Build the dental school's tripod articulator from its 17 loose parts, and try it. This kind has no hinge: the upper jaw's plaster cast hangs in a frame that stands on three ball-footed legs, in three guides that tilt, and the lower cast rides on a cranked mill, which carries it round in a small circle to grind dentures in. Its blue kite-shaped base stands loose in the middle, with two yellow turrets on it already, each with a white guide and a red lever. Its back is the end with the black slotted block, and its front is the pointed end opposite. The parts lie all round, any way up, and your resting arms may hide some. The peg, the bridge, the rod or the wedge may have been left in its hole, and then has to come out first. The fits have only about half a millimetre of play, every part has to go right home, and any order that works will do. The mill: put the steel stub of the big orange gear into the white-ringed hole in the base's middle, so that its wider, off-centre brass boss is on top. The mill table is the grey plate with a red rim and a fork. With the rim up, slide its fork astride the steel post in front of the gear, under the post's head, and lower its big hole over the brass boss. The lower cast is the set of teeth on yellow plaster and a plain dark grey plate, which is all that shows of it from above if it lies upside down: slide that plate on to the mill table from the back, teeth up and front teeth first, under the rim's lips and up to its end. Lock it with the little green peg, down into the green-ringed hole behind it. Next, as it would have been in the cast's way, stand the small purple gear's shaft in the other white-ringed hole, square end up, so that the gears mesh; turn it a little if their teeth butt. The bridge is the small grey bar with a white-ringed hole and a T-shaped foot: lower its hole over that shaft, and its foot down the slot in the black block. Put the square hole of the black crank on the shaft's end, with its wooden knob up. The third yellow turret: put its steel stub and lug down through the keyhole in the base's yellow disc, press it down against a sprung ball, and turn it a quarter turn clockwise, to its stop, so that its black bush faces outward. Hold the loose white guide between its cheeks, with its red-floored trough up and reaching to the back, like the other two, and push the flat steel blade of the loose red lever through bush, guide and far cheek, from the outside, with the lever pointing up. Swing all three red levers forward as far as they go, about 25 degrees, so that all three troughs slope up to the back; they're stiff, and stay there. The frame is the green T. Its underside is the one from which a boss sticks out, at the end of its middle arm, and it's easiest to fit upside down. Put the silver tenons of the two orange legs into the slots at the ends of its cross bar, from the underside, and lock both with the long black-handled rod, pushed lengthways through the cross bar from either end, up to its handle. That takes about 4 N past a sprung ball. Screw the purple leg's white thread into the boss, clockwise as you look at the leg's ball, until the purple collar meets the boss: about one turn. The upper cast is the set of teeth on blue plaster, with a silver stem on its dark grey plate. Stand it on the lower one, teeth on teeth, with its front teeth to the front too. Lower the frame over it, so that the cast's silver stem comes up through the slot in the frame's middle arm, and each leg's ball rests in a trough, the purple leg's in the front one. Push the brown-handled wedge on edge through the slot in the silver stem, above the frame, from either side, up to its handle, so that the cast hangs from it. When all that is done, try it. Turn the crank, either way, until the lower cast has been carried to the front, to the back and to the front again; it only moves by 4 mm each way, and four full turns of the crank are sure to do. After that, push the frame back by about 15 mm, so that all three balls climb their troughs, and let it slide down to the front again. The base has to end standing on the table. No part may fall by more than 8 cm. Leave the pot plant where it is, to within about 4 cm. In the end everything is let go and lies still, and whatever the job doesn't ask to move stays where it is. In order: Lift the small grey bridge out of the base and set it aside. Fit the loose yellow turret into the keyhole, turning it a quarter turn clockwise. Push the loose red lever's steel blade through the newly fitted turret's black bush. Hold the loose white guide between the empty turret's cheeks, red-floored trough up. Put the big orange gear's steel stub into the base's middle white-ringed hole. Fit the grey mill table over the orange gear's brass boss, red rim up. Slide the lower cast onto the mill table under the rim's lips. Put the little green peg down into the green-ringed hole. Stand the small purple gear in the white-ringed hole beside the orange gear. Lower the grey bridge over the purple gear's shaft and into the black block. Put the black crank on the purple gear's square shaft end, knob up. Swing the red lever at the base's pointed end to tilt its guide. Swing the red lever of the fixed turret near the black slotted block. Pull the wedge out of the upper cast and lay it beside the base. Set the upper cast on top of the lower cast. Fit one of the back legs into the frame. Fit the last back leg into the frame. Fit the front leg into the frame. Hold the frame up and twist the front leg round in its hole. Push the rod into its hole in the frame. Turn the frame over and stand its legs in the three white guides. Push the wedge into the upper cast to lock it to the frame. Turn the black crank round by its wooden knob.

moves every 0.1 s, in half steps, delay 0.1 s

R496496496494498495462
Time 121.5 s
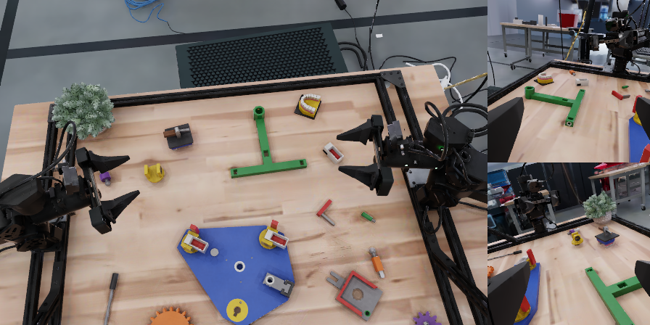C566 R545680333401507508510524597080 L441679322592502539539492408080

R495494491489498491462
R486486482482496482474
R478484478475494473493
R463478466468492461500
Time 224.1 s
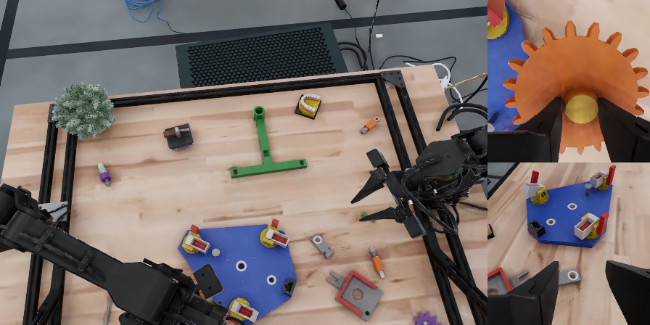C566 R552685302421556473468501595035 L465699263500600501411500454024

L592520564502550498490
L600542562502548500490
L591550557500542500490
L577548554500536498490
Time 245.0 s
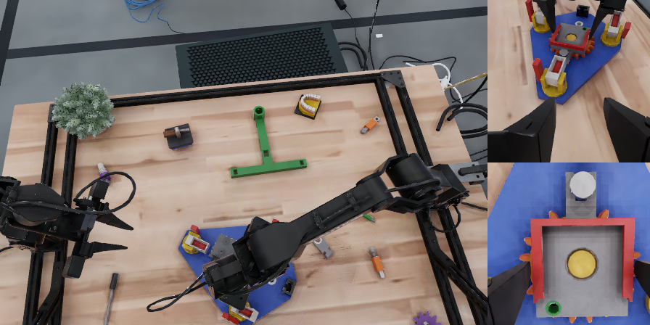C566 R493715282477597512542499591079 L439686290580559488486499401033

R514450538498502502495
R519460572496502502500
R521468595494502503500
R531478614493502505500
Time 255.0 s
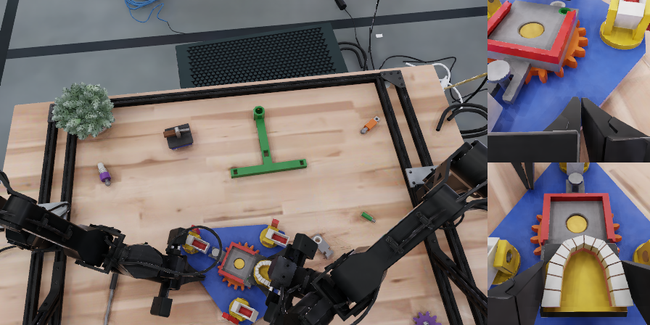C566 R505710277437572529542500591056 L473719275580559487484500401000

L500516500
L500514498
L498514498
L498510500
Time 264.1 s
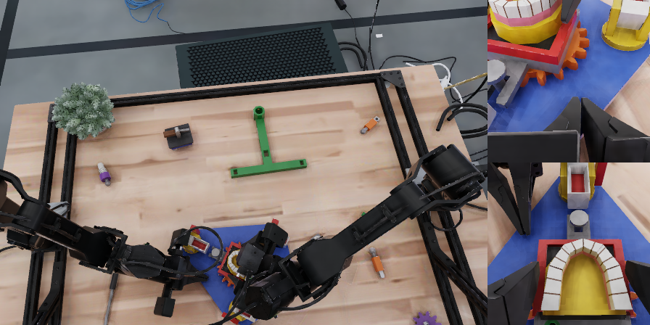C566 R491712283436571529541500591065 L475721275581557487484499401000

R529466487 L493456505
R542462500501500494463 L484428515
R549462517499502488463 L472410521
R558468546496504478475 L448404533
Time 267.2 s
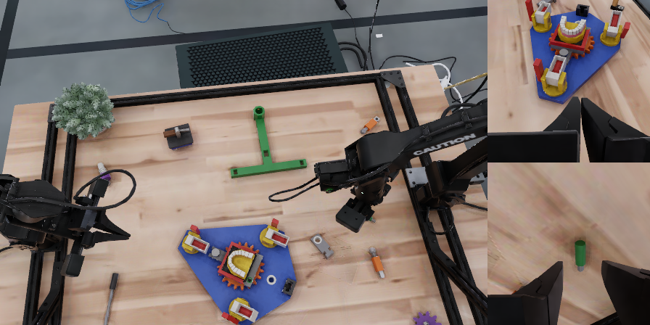C566 R567717313520597485563498577029 L439686291579560488486499401000

R504516498500496500500
R502514498500496500500
R504512498
R504510496500496500500
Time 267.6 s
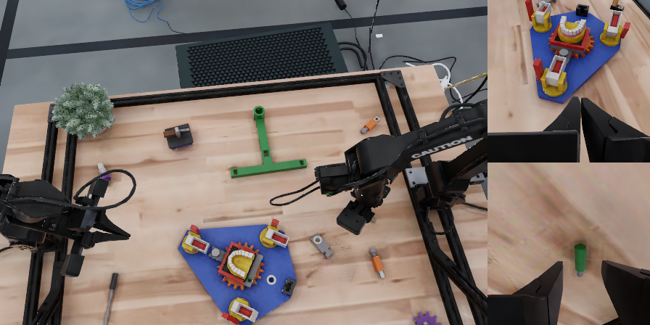C566 R568720312521597485562499579029 L439686291579560488486499401000

R502510498
R502508498
R502508500
R502510498500498500500
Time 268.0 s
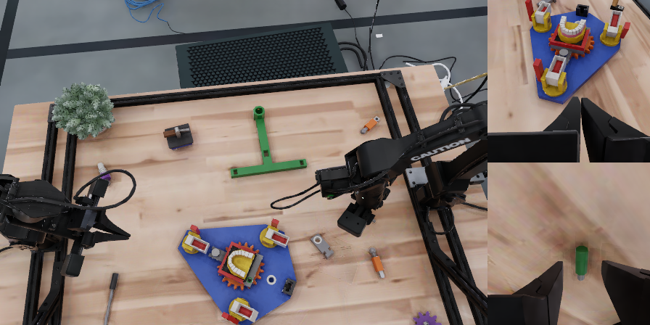C566 R569722312521597486560499580029 L439686291579560488486499401000

R504510498
R504510498
R502510498
R502510500
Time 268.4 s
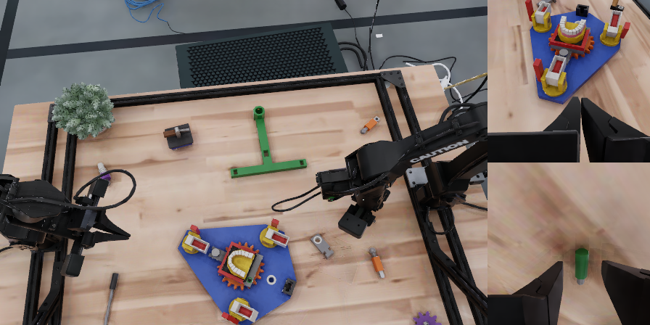C566 R569723311521597486560499580029 L439686291579560488486499401000

R502510500
R504510498
R502506498
R502502500500498498471
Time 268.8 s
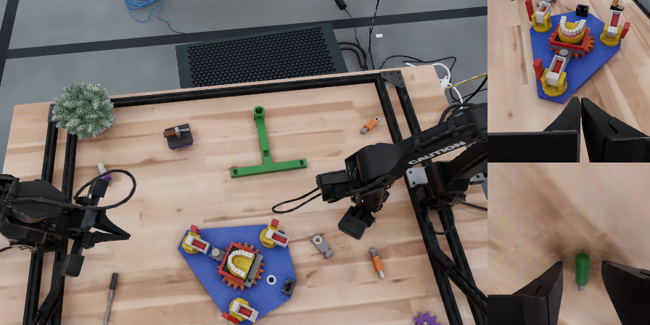C566 R569725311521597486559499580029 L439686291579560488486499401000

R500500500500498500471
R500500500500500500483
R502502500500500500492
R500500500500500500492
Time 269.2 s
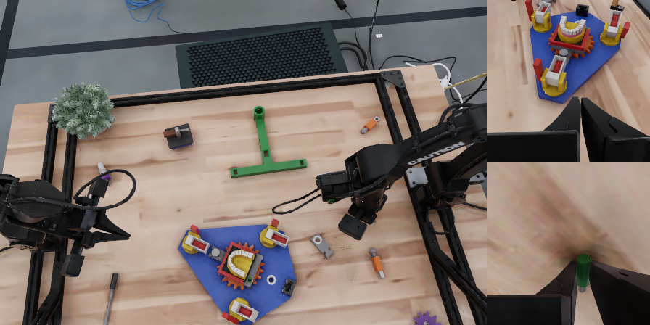C566 R569725311521597486559499581009 L439686291579560488486499401000

R502500500500500498492
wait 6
R498492500
R498484500
R496464502
R492446503
R485424509502500502492
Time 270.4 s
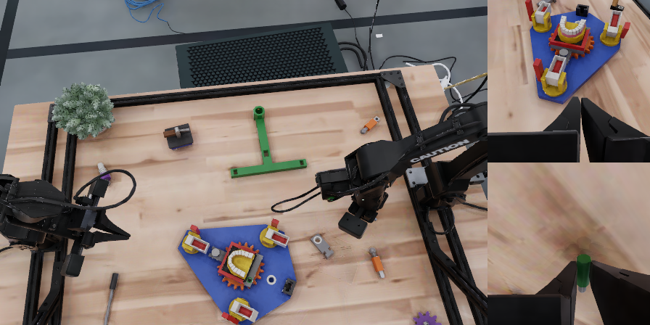C566 R569720311522597486559498581010 L439686291579560488486499401000

R483410510502498502492
R476424516511492509492
R474446517518486516492
R460482516527478527492
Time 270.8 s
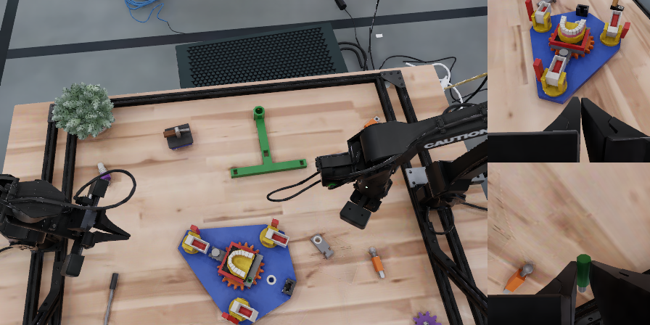C566 R565705314519598491556497583009 L439686291579560488486499401000

R453508511535474534492
R443520502538474544492
R438518496537474550492
R435508483533478554492
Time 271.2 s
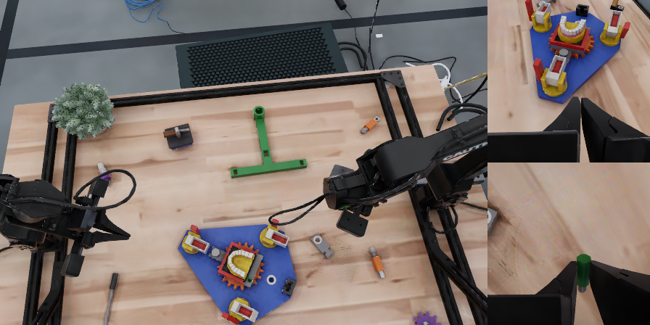C566 R555706315492598516542489590009 L439686291579560488486499401000

R436500475529480555492
R428486461525486555492
R420476452523490553492
R410470435519494552492
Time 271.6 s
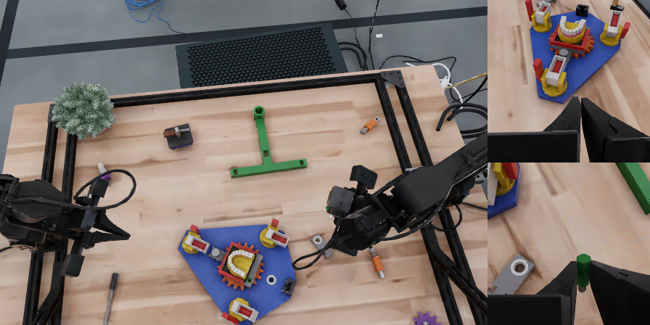C566 R541706309454584530535485593009 L439686291579560488486499401000

R405470422517496550492
R411474405513500550492
R418480395511502549492
R433488387507502551492
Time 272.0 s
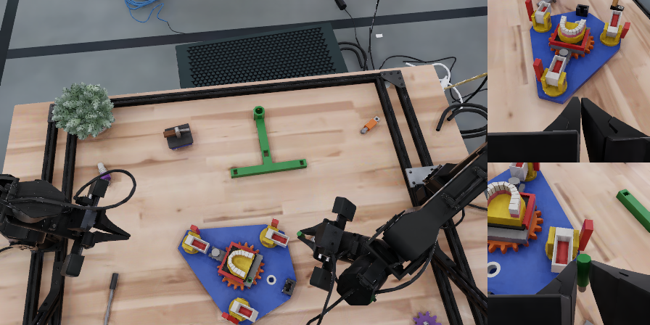C566 R523701292428559537537487592009 L439686291579560488486499401000

R443496386505504551492
R447512412502504540492
R442520440499504532492
R436524481498504520492
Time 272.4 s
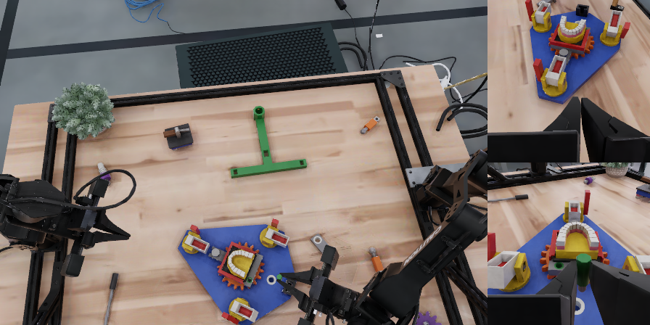C566 R511701272414533540541497591010 L439686291579560488486499401000

R433522509499502512492
R445514523
R460508520
R481502508
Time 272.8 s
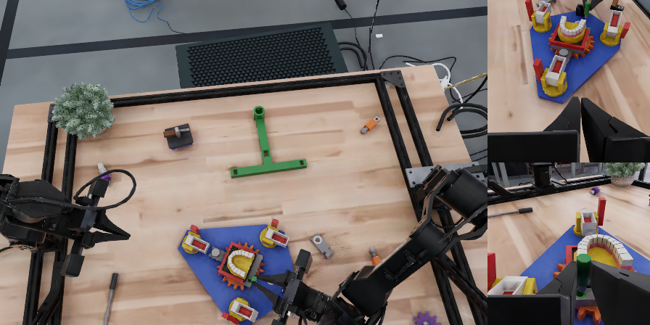C566 R499705273413526541542501591010 L439686291579560488486499401000

R494500503
hold
hold
hold
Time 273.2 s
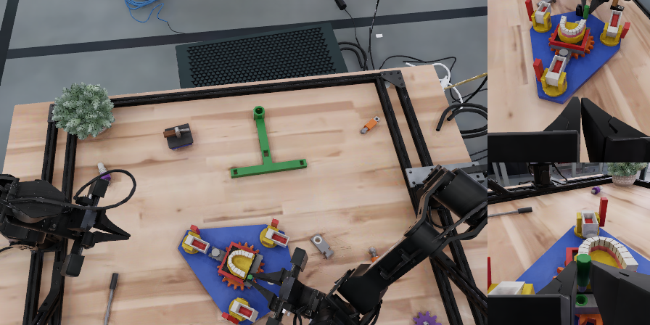C566 R497706274412527540542501591010 L439686291579560488486499401000

hold
R500502500502500502491
hold
R500506500
R500508500
R498508500
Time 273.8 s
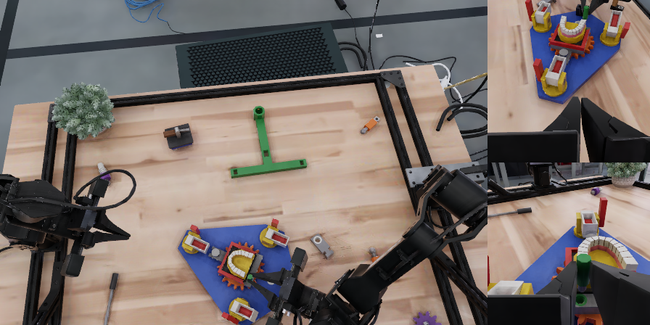C566 R497706274412526541542500591010 L439686291579560488486499401000

R498508500500500502491
R498510500
R500512500502500502491
R500508500
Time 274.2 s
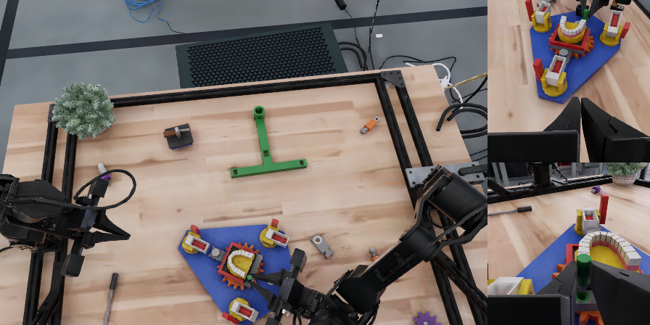C566 R497708274412525540542501591010 L439686291579560488486499401000

R500508500
R500510500
R500510500502500502491
R500508500
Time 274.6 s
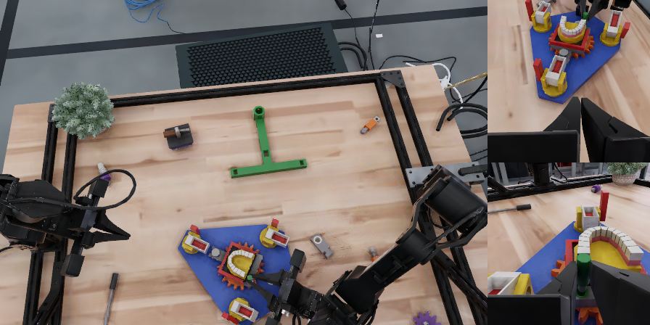C566 R497710274412525541542500591010 L439686291579560488486499401000

R500508500
R500510500
R500510500
R500510500
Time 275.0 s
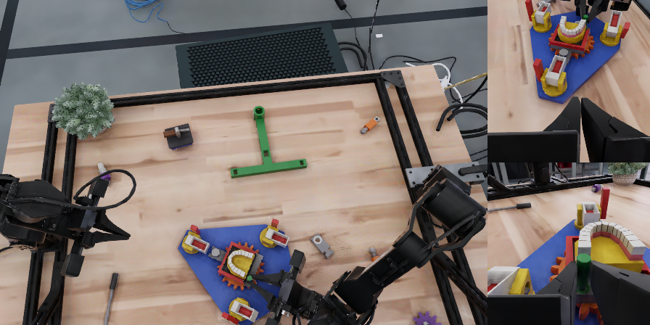C566 R497711274412524541542500591010 L439686291579560488486499401000

R498510500
R500508500
R500506498
R500504500
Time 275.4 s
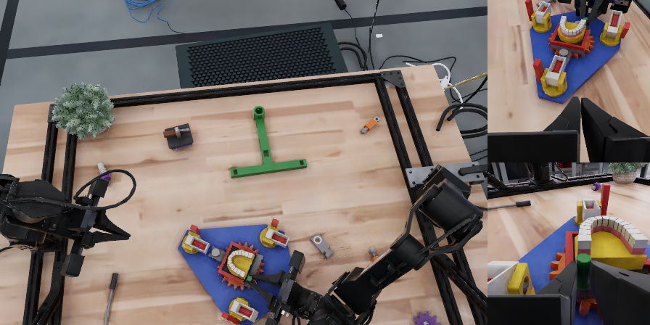C566 R497712274412524541542500591010 L439686291579560488486499401000

hold
hold
hold
hold
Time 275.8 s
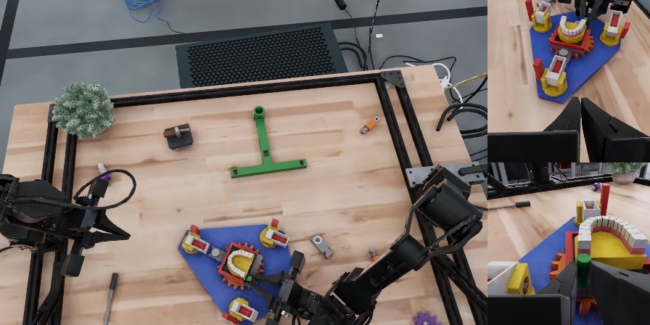C566 R497712274412523541542501591009 L439686291579560488486499401000

hold
hold
R500502500500500500514
R500502500500500500511
R500502500500500500509
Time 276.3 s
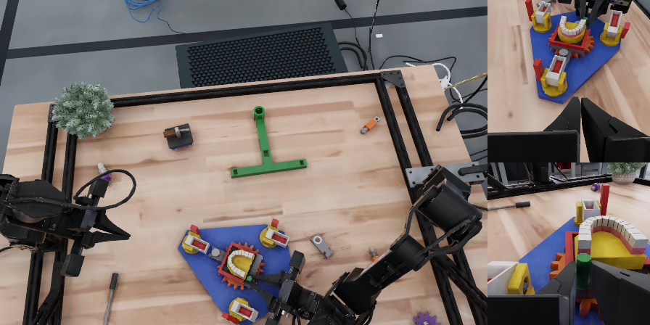C566 R497713274412523541542500591015 L439686291579560488486499401000

hold
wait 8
R508498497
R515496493
R530492485
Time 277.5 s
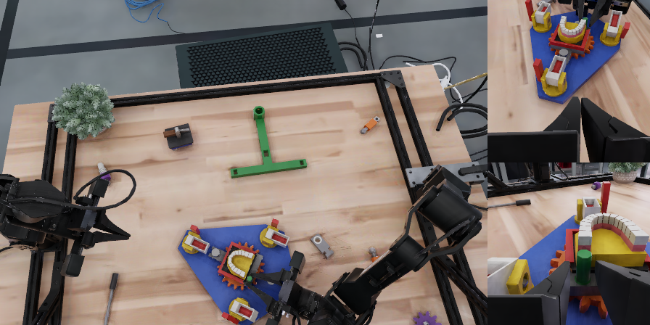C566 R498713274412523541542500591019 L439686291579560488486499401000

R542490480
R553490475500498498500
R559488472498496496500
R558488468499488488510
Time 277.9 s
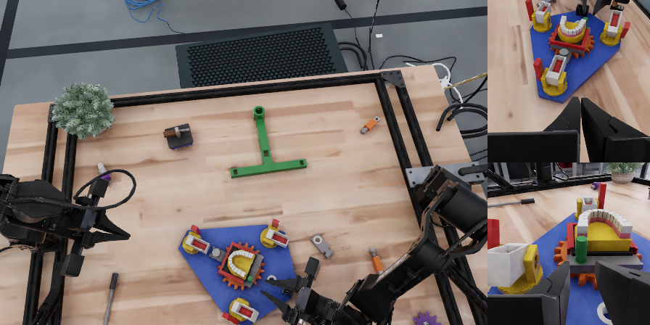C566 R506711269412524540541500591019 L439686291579560488486499401000

R556490465498480480510
R558498468499470466506
R564504468498464456500
R577510474497458449500
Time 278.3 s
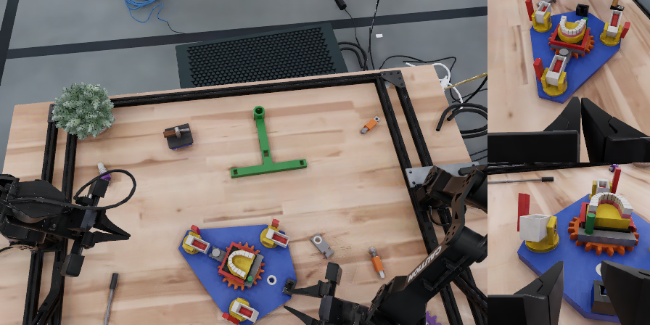C566 R518710263412540526526495596028 L439686291579560488486499401000

R586514481497458447500
R598518488497458445500
R605518493497460445500
R611518491496462443500
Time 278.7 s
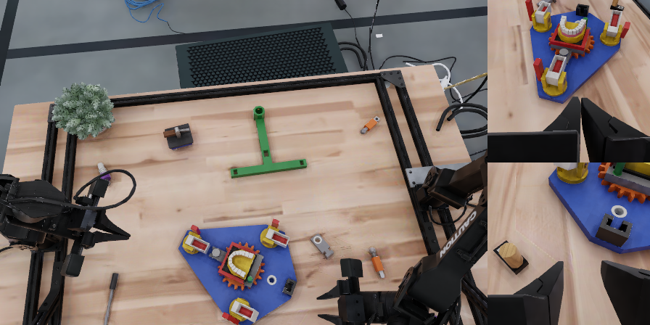C566 R536712259429570502496493600028 L439686291579560488486499401000

R611516491496464441500
R610512485496464441500
R608506483494464443500
R612494483490466441500
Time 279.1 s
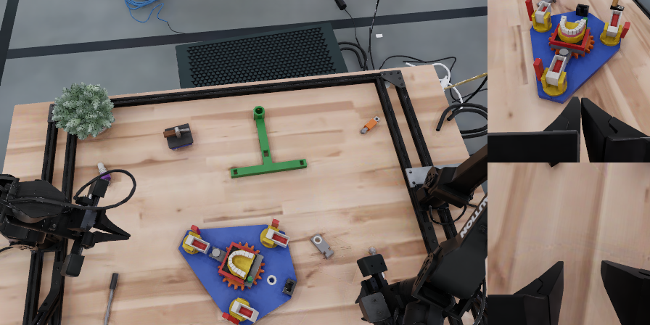C566 R559715257464592486471503596028 L439686291579560488486499401000

R616486486490468439500
R603476490491474447500
R591472495491478453500
R562476498493486469500
